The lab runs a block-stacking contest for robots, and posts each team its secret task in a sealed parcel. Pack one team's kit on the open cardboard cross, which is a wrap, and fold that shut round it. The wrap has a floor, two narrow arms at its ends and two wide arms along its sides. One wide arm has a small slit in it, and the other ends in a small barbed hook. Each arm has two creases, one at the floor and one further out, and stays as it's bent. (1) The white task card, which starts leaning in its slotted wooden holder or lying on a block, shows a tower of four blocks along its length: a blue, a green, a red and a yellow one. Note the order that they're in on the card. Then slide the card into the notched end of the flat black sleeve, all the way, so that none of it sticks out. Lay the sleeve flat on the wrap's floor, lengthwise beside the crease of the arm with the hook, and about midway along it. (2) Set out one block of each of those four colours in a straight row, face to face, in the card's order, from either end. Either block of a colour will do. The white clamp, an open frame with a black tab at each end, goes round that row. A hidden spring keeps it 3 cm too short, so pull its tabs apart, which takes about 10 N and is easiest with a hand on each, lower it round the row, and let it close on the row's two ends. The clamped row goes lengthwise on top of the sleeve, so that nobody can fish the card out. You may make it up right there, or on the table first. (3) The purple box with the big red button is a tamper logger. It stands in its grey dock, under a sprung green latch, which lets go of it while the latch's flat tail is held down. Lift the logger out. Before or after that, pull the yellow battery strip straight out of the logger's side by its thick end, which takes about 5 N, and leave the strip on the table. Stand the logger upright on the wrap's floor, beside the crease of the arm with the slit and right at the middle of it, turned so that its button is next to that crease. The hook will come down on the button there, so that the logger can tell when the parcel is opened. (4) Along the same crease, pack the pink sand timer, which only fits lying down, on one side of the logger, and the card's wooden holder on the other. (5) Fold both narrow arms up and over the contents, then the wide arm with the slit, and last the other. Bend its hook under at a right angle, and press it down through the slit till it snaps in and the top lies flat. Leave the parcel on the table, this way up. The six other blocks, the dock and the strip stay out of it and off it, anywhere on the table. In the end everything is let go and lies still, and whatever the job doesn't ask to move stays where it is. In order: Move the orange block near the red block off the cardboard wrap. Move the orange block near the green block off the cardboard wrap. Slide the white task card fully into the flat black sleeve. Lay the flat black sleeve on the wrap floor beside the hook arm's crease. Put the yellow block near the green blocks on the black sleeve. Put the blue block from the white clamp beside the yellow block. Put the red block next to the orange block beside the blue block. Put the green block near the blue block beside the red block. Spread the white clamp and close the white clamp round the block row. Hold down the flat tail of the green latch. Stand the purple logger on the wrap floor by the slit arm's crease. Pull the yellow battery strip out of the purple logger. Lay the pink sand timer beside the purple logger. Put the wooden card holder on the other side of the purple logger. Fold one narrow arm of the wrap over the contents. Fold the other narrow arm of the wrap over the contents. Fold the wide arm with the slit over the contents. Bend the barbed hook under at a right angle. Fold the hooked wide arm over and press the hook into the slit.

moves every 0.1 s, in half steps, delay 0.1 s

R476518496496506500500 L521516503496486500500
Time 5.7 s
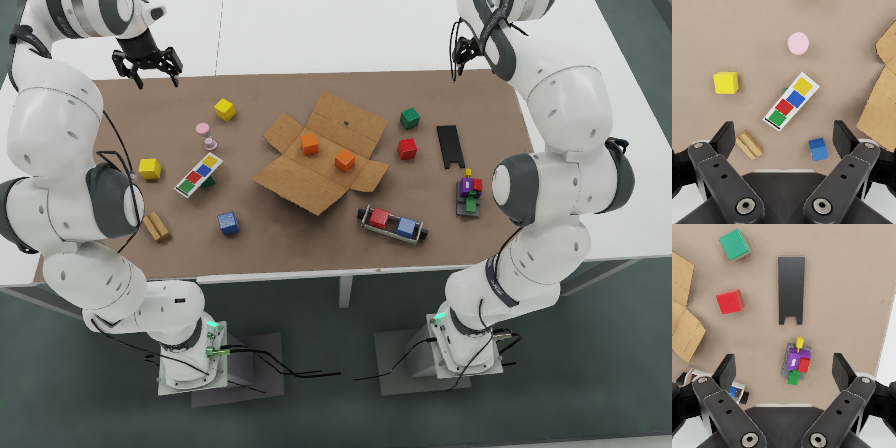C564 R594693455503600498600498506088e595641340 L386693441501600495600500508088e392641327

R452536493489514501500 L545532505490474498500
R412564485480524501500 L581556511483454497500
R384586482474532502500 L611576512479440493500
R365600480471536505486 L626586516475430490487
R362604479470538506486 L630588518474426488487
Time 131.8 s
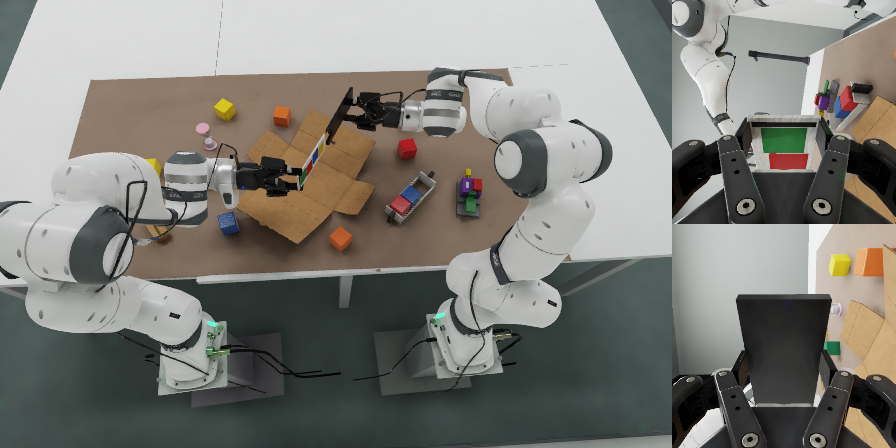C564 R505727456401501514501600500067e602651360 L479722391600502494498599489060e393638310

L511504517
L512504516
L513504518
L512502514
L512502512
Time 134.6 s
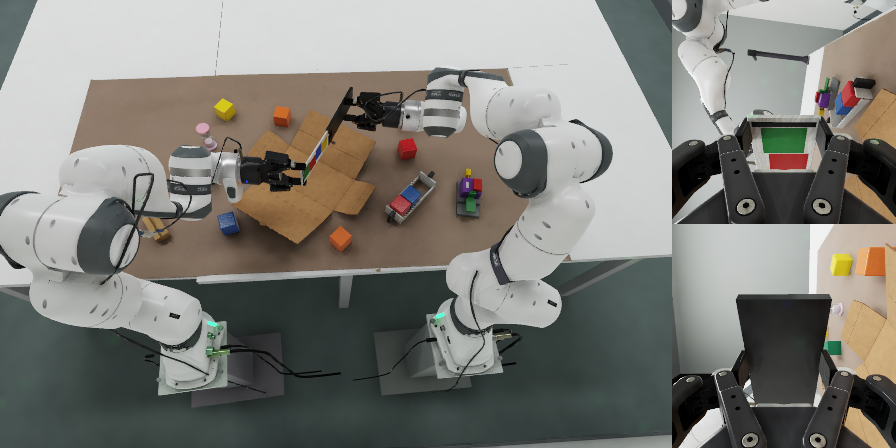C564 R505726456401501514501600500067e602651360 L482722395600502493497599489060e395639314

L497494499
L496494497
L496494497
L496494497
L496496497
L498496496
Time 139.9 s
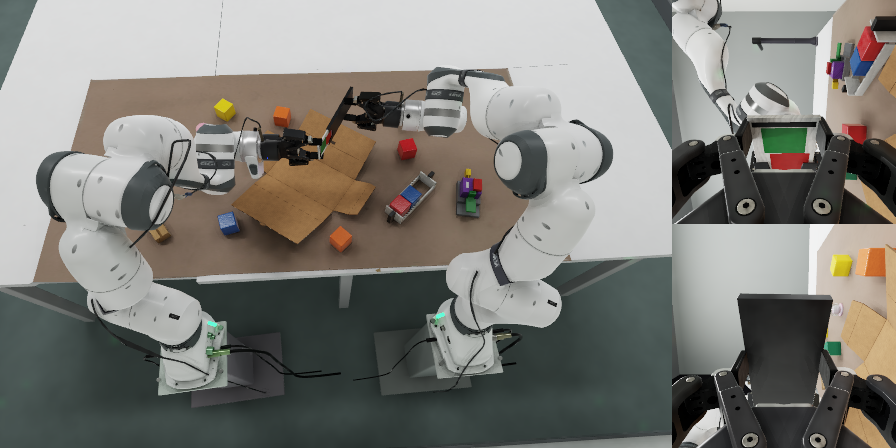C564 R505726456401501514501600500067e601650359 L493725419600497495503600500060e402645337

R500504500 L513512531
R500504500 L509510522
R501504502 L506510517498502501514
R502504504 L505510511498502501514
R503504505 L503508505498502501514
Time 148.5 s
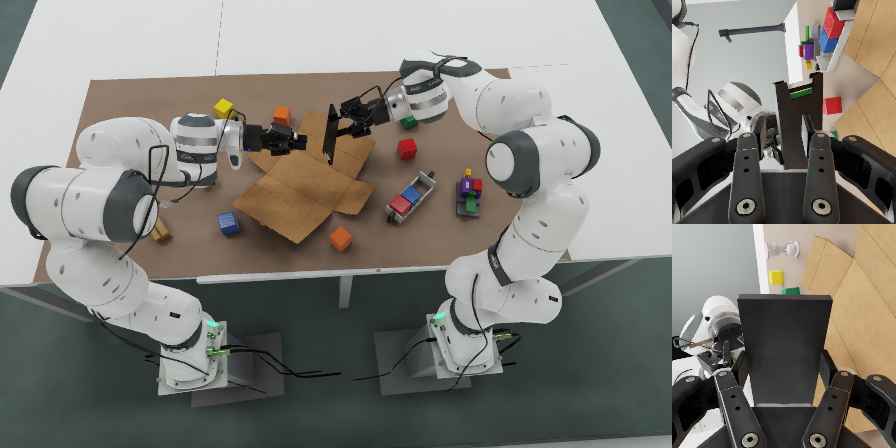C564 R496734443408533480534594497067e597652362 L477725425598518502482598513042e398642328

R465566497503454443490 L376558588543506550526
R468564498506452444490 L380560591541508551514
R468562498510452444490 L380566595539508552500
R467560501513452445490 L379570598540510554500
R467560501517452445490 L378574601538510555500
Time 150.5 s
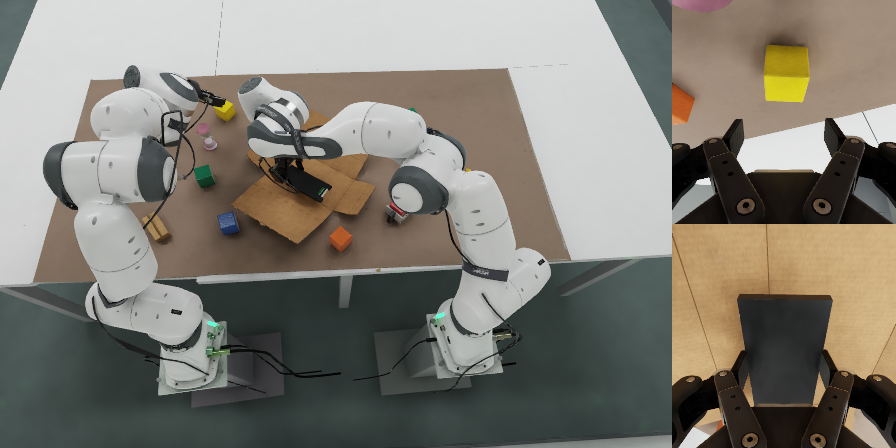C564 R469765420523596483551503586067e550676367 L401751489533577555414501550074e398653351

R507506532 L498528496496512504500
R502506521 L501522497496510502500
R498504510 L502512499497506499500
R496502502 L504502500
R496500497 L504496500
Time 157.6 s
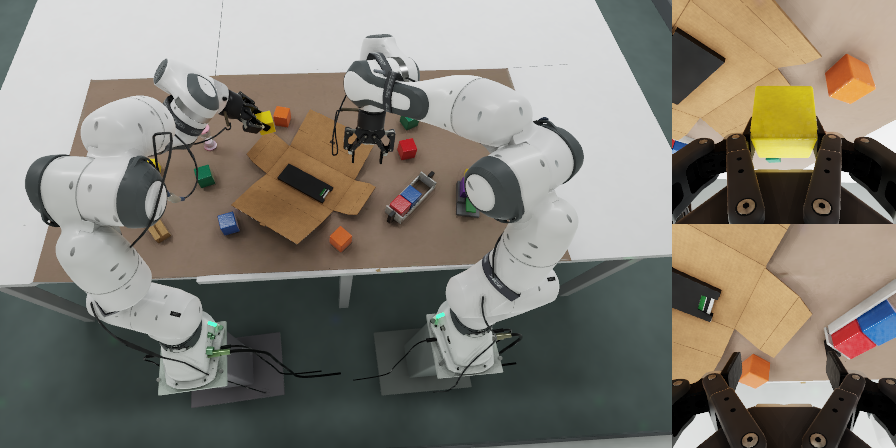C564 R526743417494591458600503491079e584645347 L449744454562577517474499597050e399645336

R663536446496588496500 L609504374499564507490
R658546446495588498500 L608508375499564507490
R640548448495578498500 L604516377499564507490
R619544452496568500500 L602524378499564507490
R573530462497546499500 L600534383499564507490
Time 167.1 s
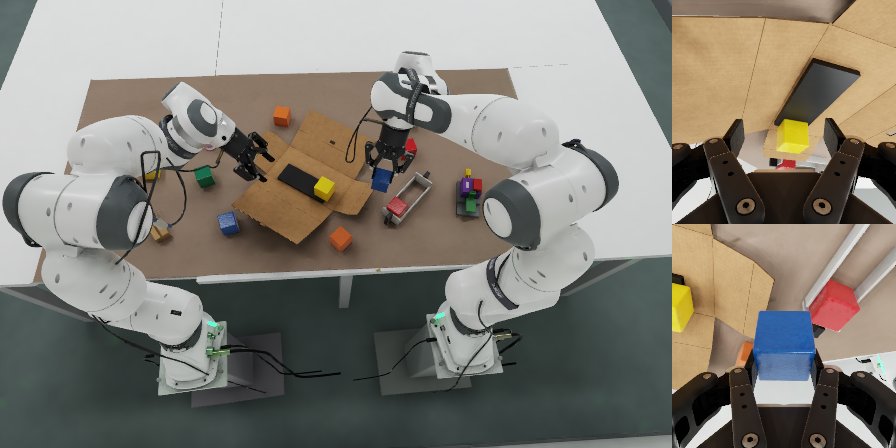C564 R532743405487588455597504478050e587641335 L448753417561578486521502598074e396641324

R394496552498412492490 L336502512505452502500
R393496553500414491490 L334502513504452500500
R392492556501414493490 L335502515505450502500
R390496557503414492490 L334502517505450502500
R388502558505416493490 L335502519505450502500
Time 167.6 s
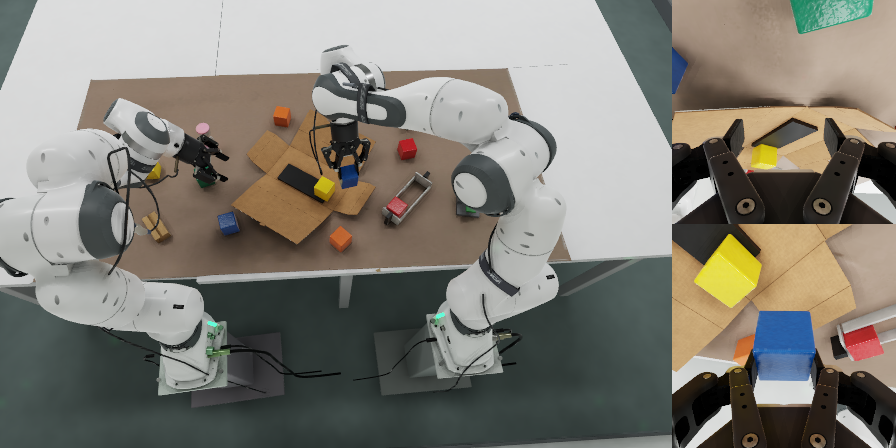C564 R508744408513588454594504534050e576652356 L415754419562578505490502600074e391639316

R384516560505416493490 L357500518504456503500
R383526561507418492490 L377500517504462503500
R397528558507428492490 L424500513504476503500
R411526555508440494490 L463498512502484504500
R448510548508464494490 L490498512502492504500
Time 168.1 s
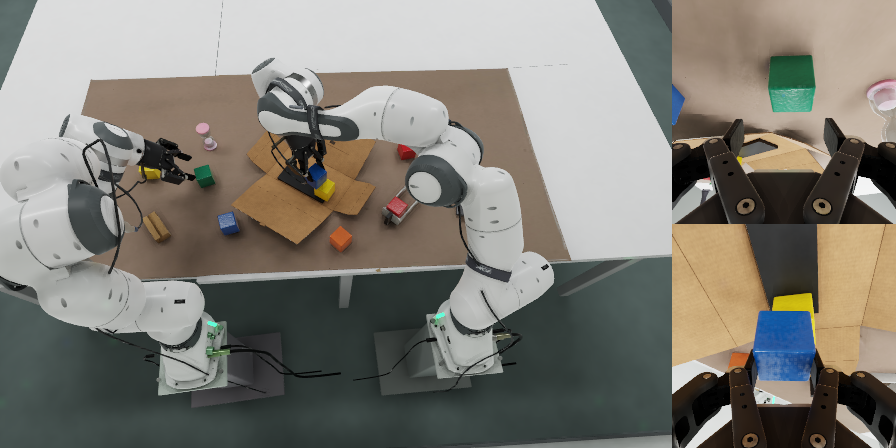C564 R484751413534588468562504578050e557671368 L391755420559578519468501595074e388639314

R482490545508482494490 L499500512502494504500
R500482540507494496490 L499500512502494504500
R513480536509498496490 L499500512502494504500
R516478532510500493490 L500500509
R519476529512500492490 L503500505
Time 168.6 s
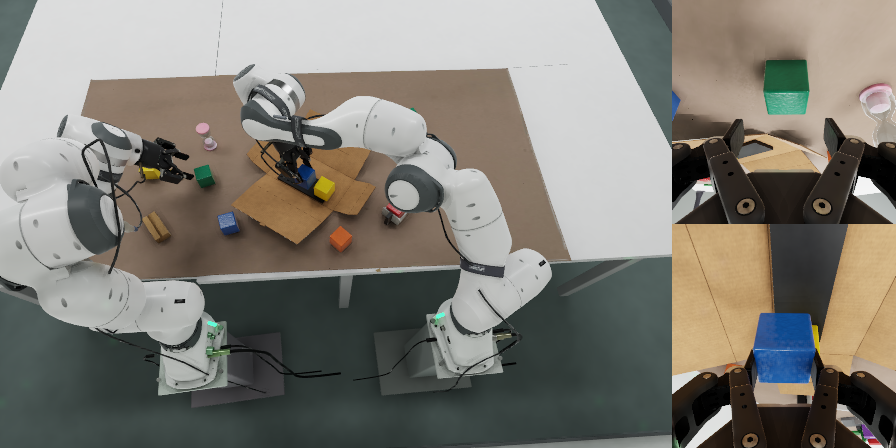C564 R478754415537588471552506585050e548682370 L390755421558579521466500594074e388639313

R513476522510500493490 L504498503
R506484513507500496490
R502492504
hold
hold
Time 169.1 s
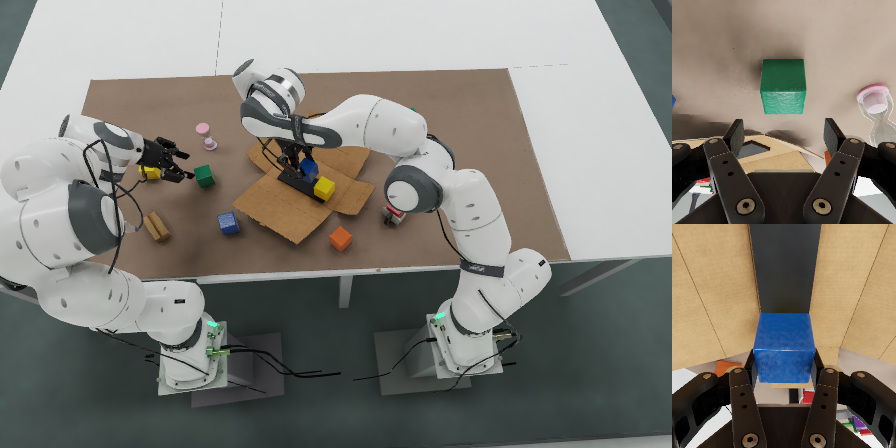C564 R480751419539589475552501585050e547682369 L390755422557579521465500594074e388639313

hold
hold
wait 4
R504524496 L509528504
R506546495 L520556508
R508568494 L527576509
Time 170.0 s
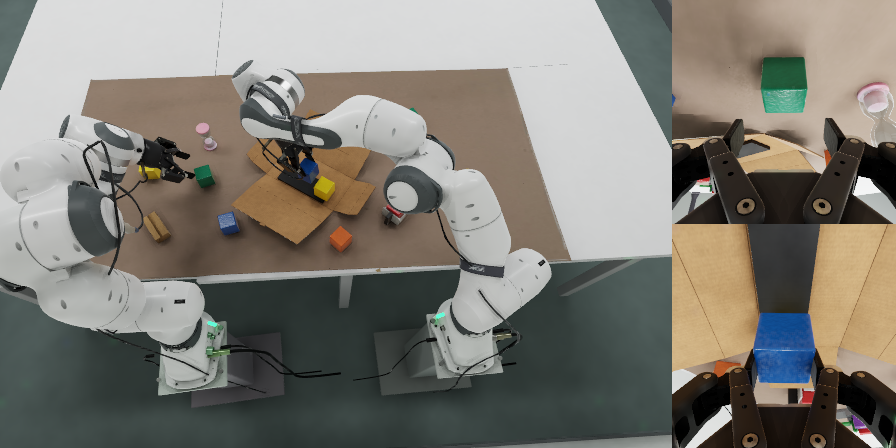C564 R480752419540588475552500585050e547682370 L391755422558579522464500593074e388639314

R510582493 L526588512
R516572492 L521586514498506501500
R518558491 L515578517499506503500
R514532493 L508556516501506502500
R511514495 L501536515501506502500
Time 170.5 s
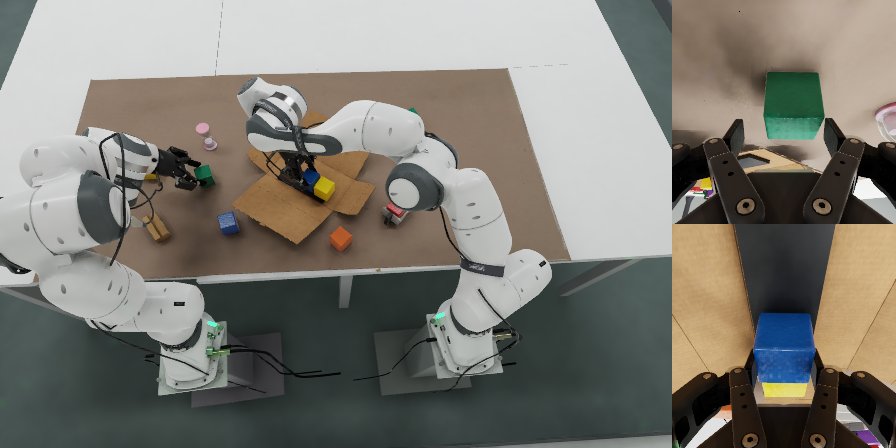C564 R481764418541588475552500585050e549682371 L396767422558579522463501593074e388640320

R506504495 L498520514503506501500
R506504495 L496510515503506501500
R504504496 L495508518503506501500
R504504496 L495510518503506501500
R504504496 L496510515
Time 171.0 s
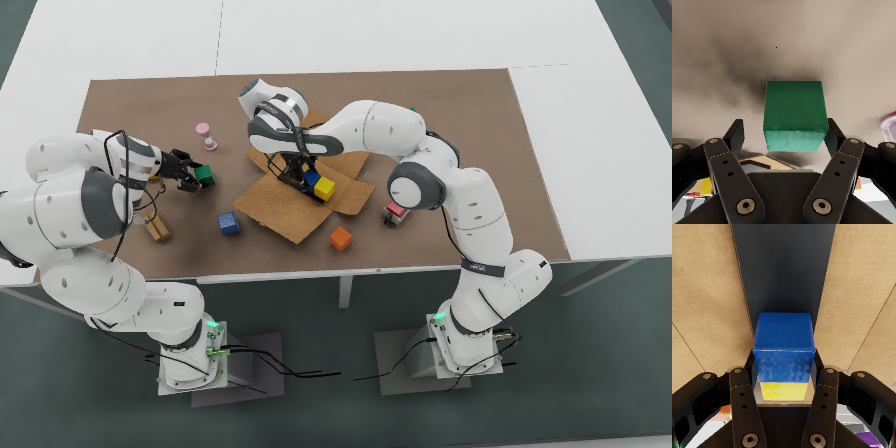C564 R482765417540588476552500585050e550681371 L396769422557579522464500593074e389640323

R504504496 L497510513
R504504496 L497510508
R503504496 L498504505
R501504497
R499504498 L499496498
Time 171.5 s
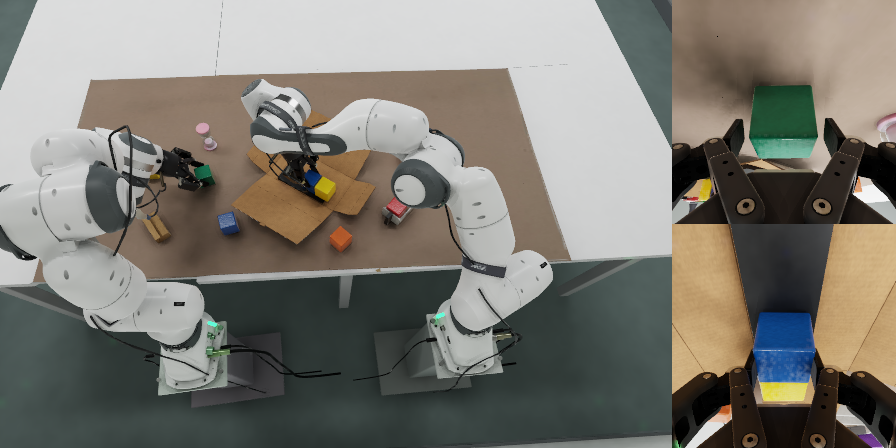C564 R483765417539589476553500585050e551679371 L396771424557579521466499594074e389641326

R499504498 L500494496
R499504498 L502494495
R499504498 L502494495
R499504498 L504494494
R499504498 L503494496
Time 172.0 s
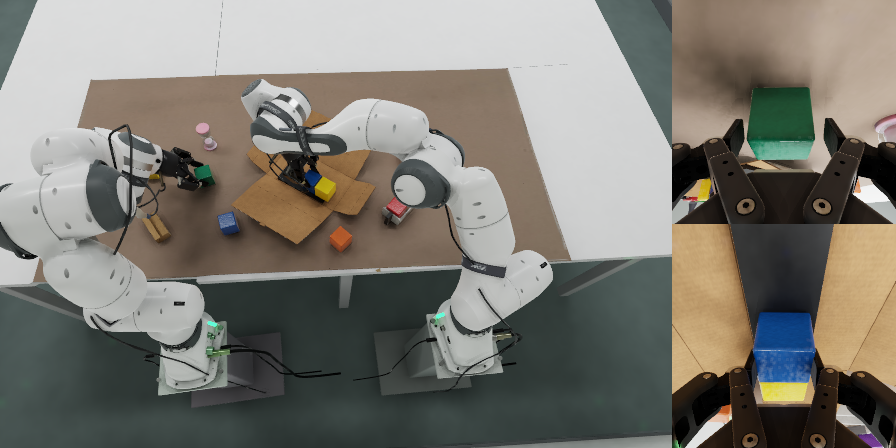C564 R483765417539589476553500585050e552679371 L396771424557579521466500594074e389641326

R497504499 L503494496
R497504499 L503494496
R499502498 L501494497
R500500500 L501494497
R500500500500500500517 L501496497
R500500500500500500517 L500498496
R500500500500500500517 L500500496
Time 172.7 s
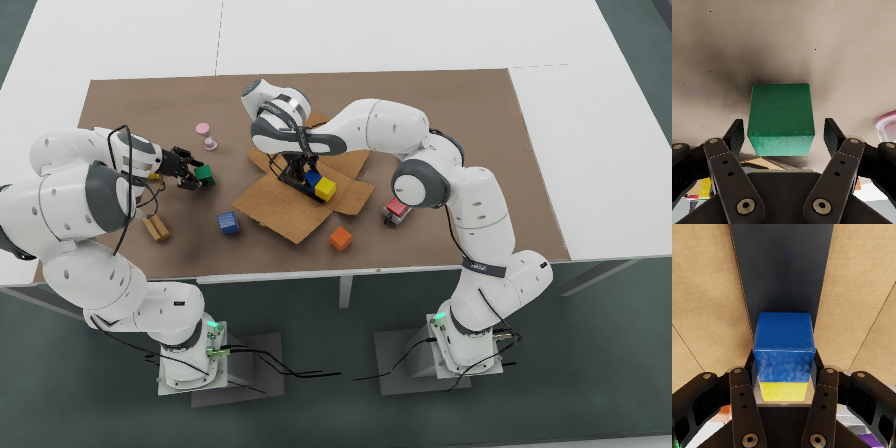C564 R483765417539589476553500585052e552679371 L396770424558579521466499594074e389641326

R500500500500500500513 L500502496
R496494504 L499502494
R495488507 L499502494
R495486507 L500502496
R495486507
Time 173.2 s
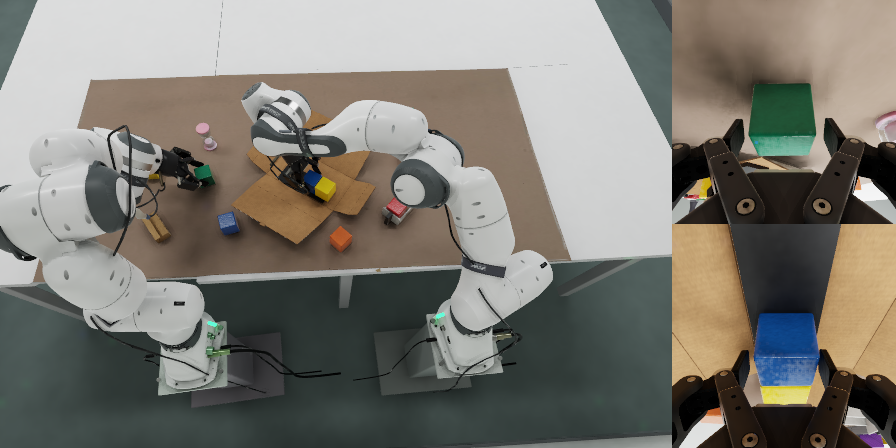C564 R483767416540588475552500585066e551680371 L396770424558579521466500594074e389641326

R495488507
R496490504
R496496502
hold
hold
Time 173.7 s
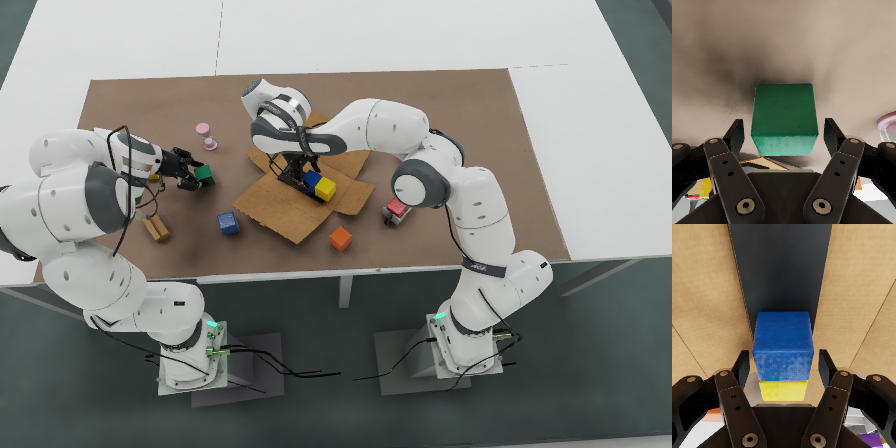C564 R483765417539589476553500585066e551679371 L396770424558579521466500594074e389641325

R494480501
R489458505
R484424508
R480400510497502499500
R511400508499518503508
R540414505500534504508
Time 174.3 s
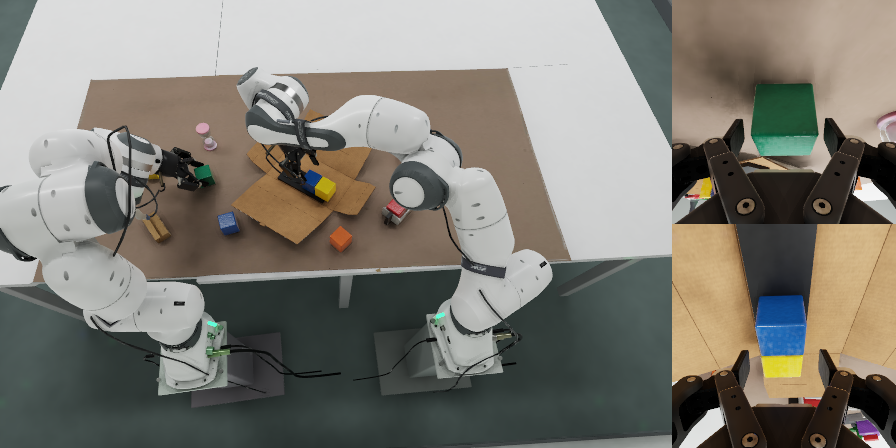C564 R481754419539589476554499584067e552678370 L396770424558579521466500594074e389641325

R585436500501554506508
R623444492501566506500
R647458485504572504500
R659470474505576502500
R663486464508578498500
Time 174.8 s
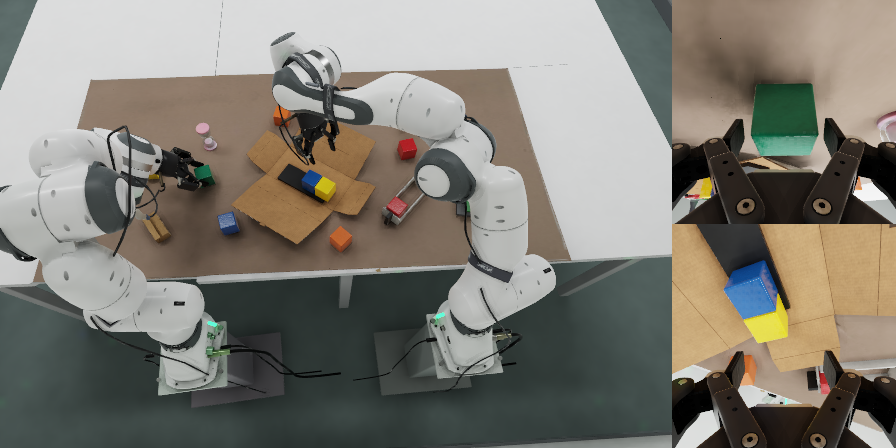C564 R494741423522591466580503559075e565666368 L396770424558579521466500594074e389641325

R660498458510578497500
R660508458512578496500
R659512461512580496500
R658512464513580496500
R655512466513582496500
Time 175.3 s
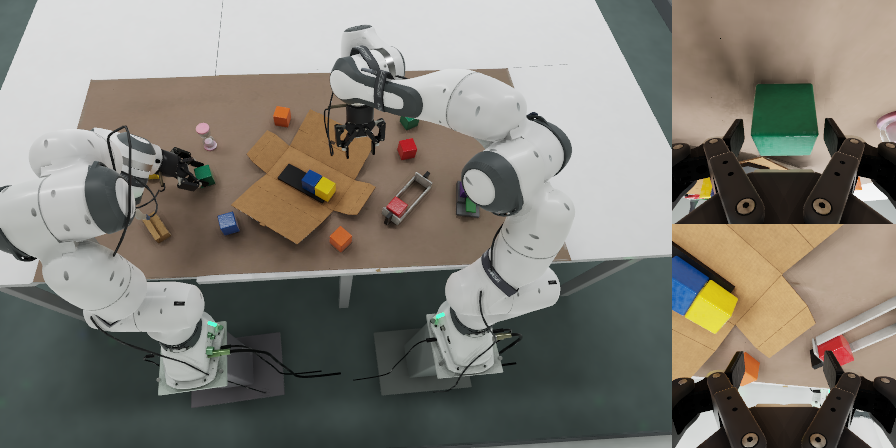C564 R521739421503593463599502513075e583647352 L396770424558579521466500594074e389641325

R650522466513582496500
R647532467513582496500
R645550468513580494500
R643564469511580495500
R624564472509572496500
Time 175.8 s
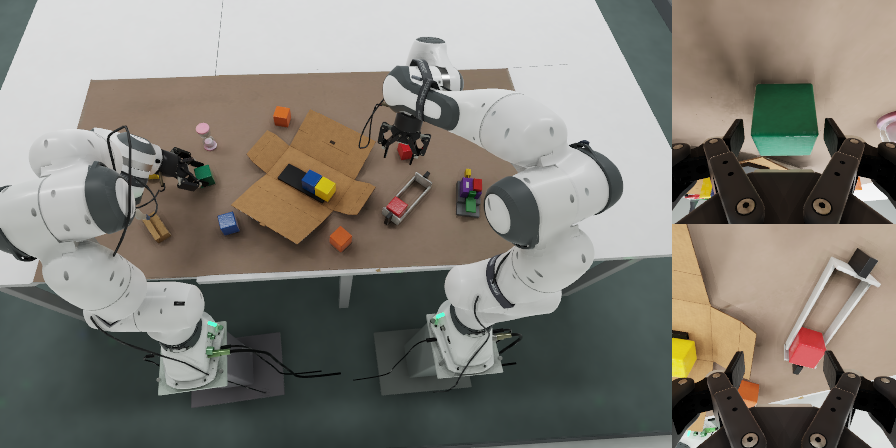C564 R549743420489595472593500462075e589640332 L396770424558579521466500594074e389641325

R606560474509562496500
R564540477507540496500
R530520480505522497500
R507506483504510498500
R498498487
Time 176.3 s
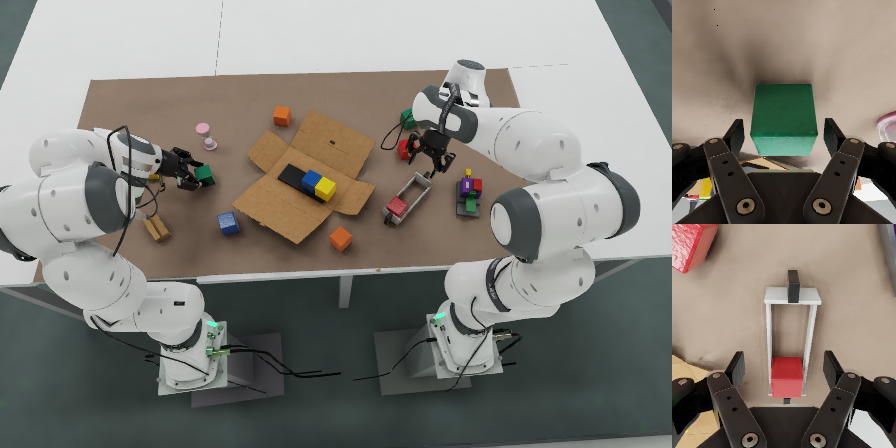C564 R565752418484596479577499436075e591638324 L396770424558579521466499594074e389641325

R497498490
R497500490
R497500490
R498500492
R499500494
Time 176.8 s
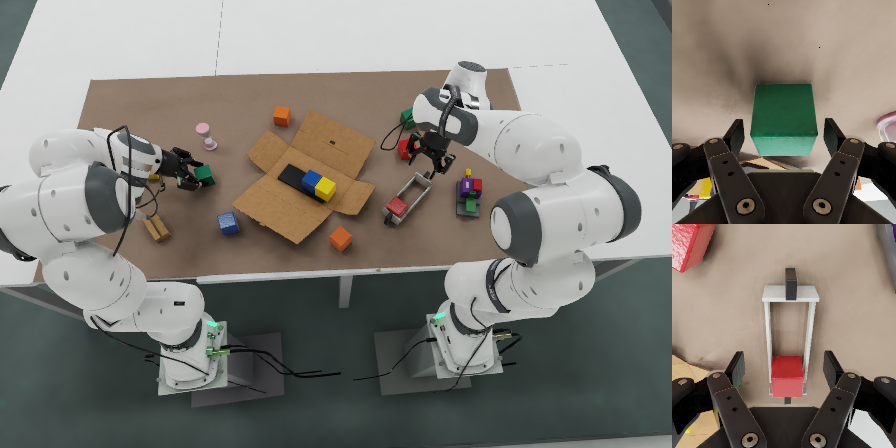C564 R565752417483597480576500435075e590638322 L396770424558579521466499594074e389641325

hold
hold
hold
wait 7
R471502470481498516500
R443504435464498531500
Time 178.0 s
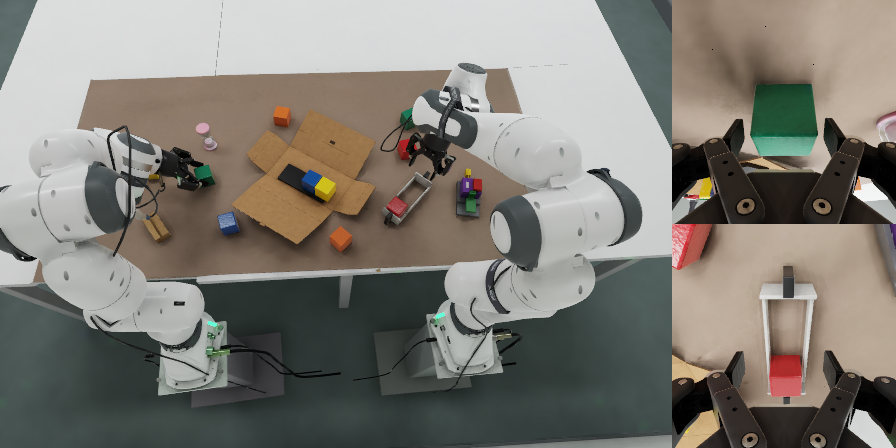C564 R565752415483597481575500434075e590638321 L396770424558579521466500594074e389641325

R424506406450494543500
R419508400444492548500
R444508432458492537500
R471506468473494522500
R481528485487494513500
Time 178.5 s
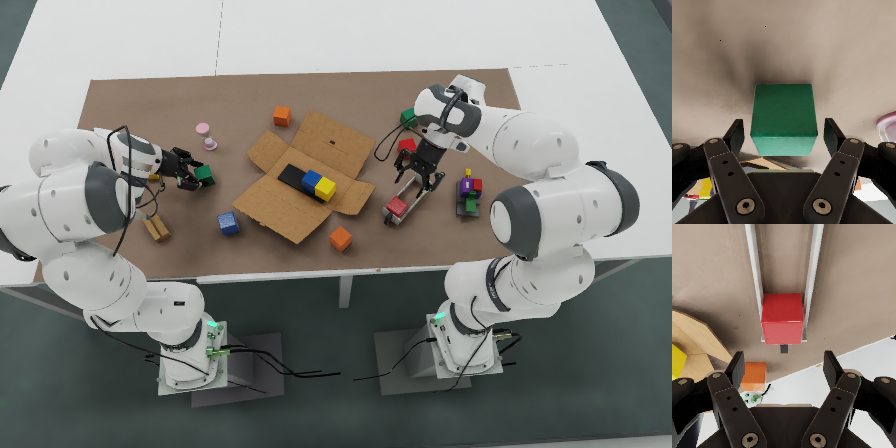C564 R552753399463583457576500435075e591639326 L396770424558579521466500594074e389641325

R479548486493494508500
R478562482496494506500
R478576478497496504500
R479572475
R481564476
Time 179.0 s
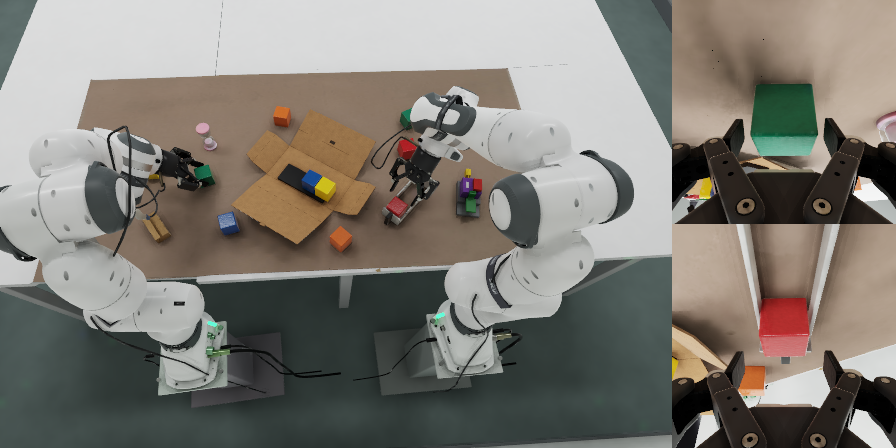C564 R550761397461580454576500435075e591639331 L396770424558579521466500594074e389641325

R486542485
R491524491
R494512496
R495506498
R495506498502494504500
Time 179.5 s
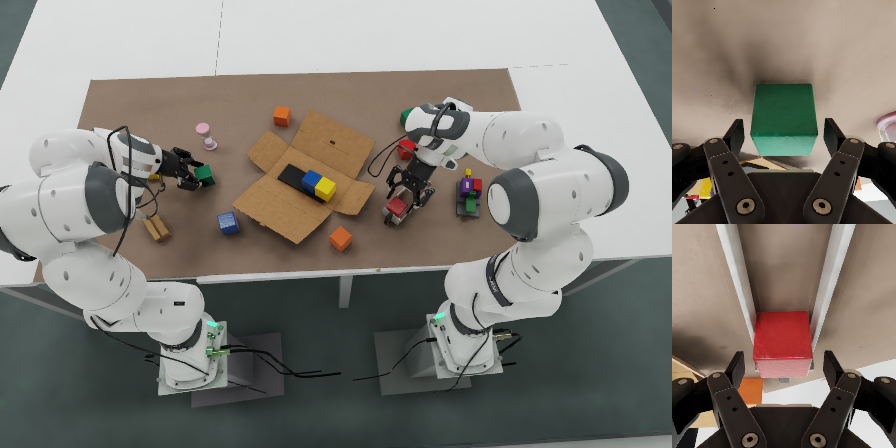C564 R548767395461579453576499435075e591640335 L396770424558579521466500594074e389641325

R496506497
R496506497
R499504498
hold
hold
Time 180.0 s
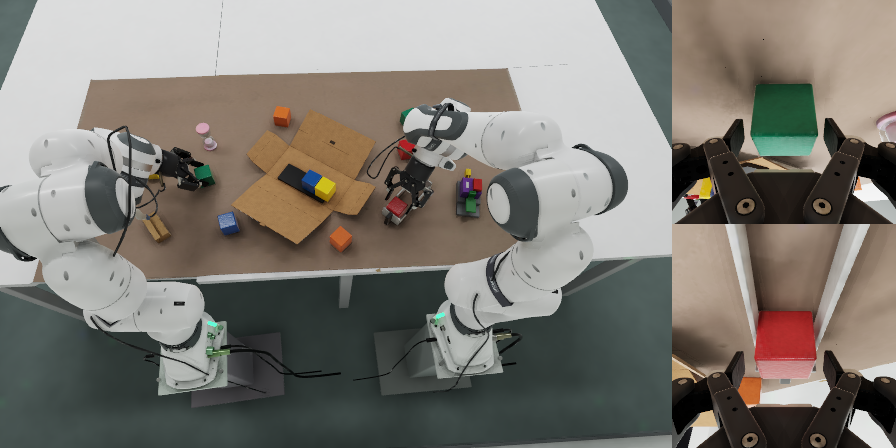C564 R547768394461579453577500437075e591640335 L396770424558579521466500594074e389641325

hold
hold
hold
hold
R500498500499500498460
R500498500499500498460
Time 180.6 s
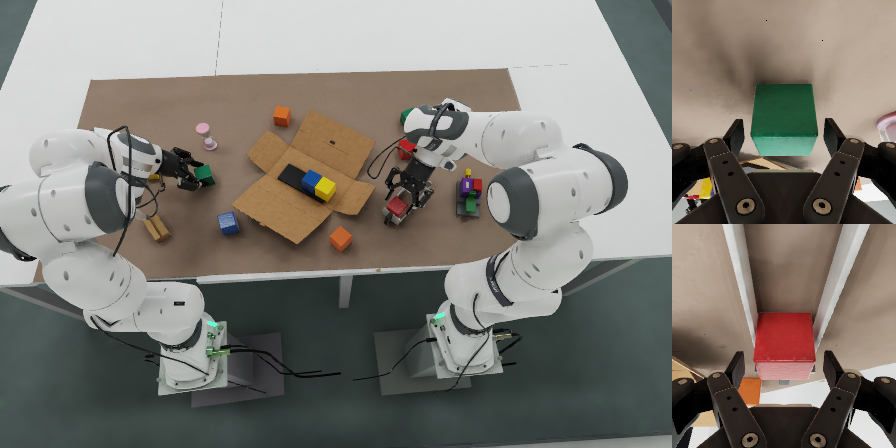C564 R547768394461579453577501437074e591640335 L396770424558579521466500594074e389641325

R500498500499500498460
R500498500499502498460
R500498500499502498460
R500498500499502498460
R500498500499502498460
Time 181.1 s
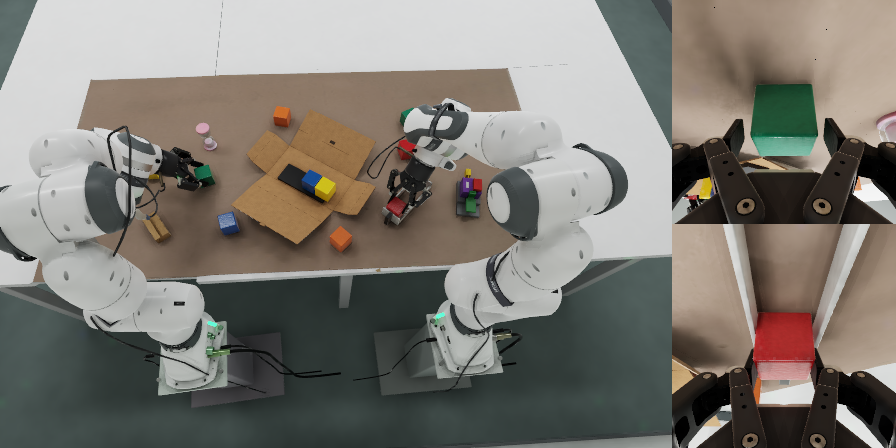C564 R547768394461579453577501437050e591640335 L396770424558579521466500594074e389641325

hold
hold
hold
hold
R500468500
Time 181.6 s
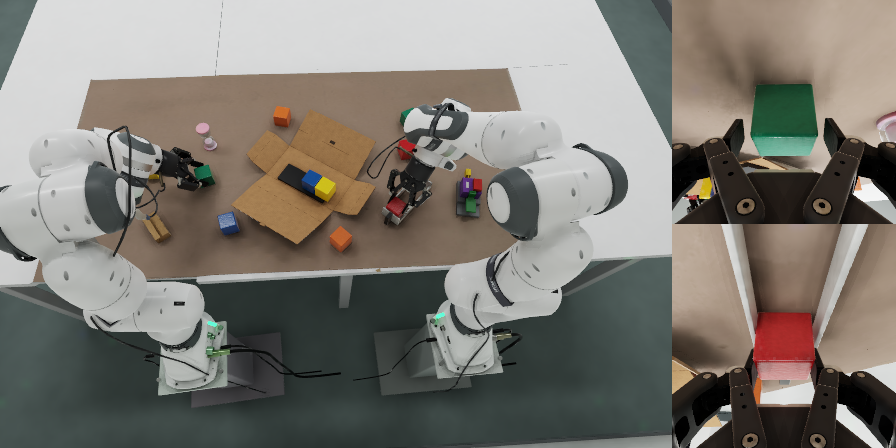C564 R547768394461579453577500436050e591640335 L396770424558579521466500594074e389641325

R501438502
R493410495
R487388487503502501490
R461382461503512501490
R435382436503520501490
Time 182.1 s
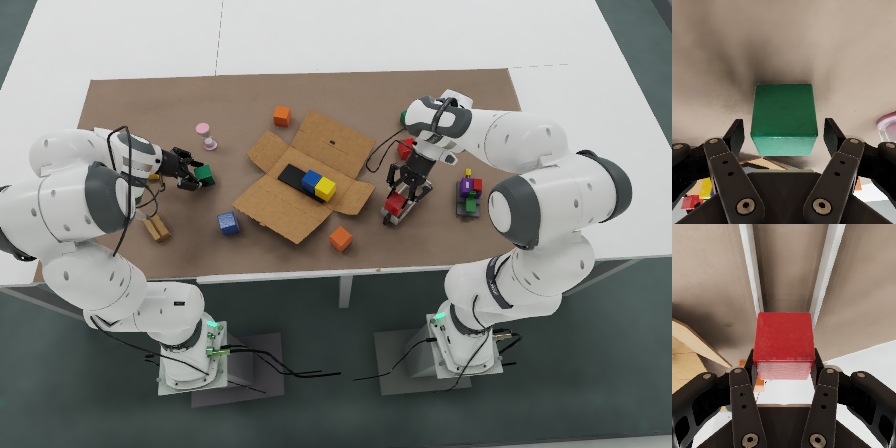C564 R545758394460578452576499435050e591639328 L396770424558579521466500594074e389641325

R414386413504526498490
R407396394505528497490
R407402390504532496490
R410408391506534495490
R408418409505540497490
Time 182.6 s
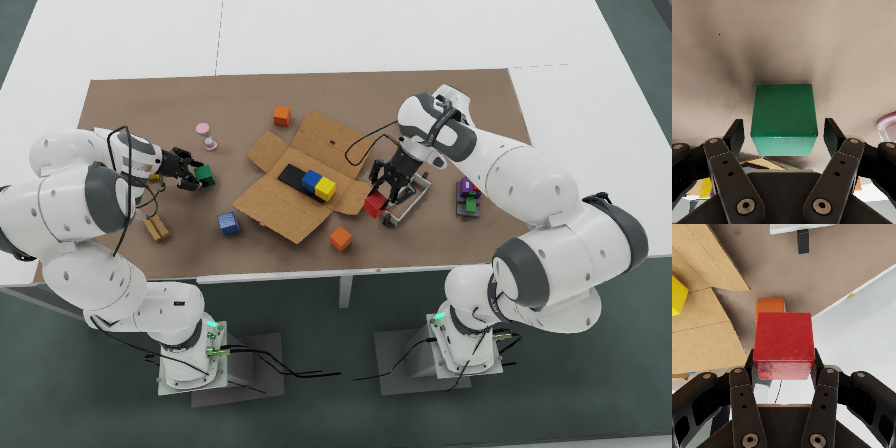C564 R526737381452577459564499423050e588640304 L396770424558579521466500594074e389641325

R404428427505544497490
R395446456505550497490
R389460479505556497490
R379478509505564497490
R373490527504570498490
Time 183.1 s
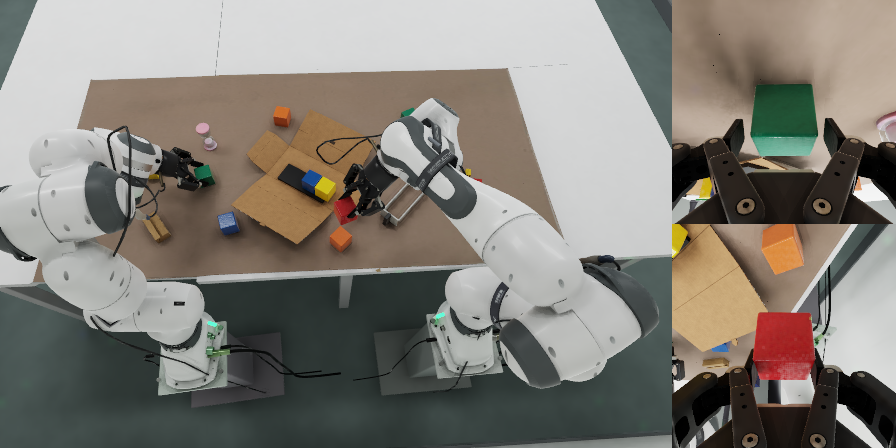C564 R504724370442578476537499407050e588647280 L396770424558579521466500594074e389641325

R377504550504572498490
R380510564502570499490
R392516585502564499490
R399524602500560500490
R414540623498552501490
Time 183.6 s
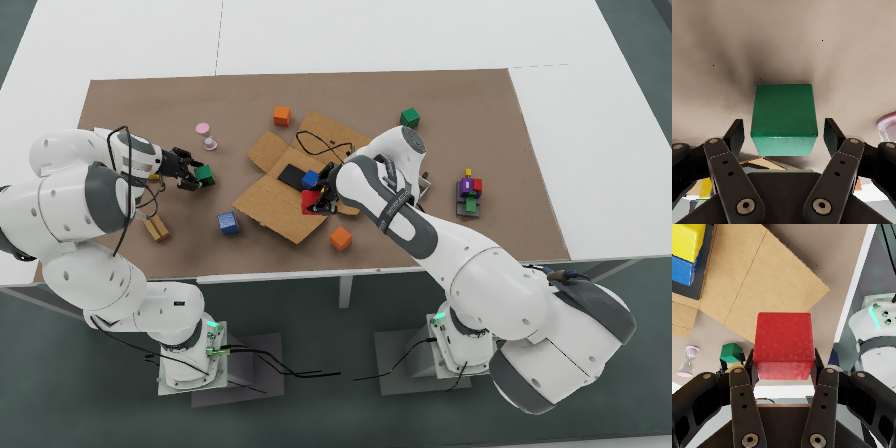C564 R482726379440579506491502400050e582650276 L396770424558579521466500594074e389641325

R423550637496546504490
R438562649495538507490
R446566656494532510490
R453562644494526510490
R456538613495518512490
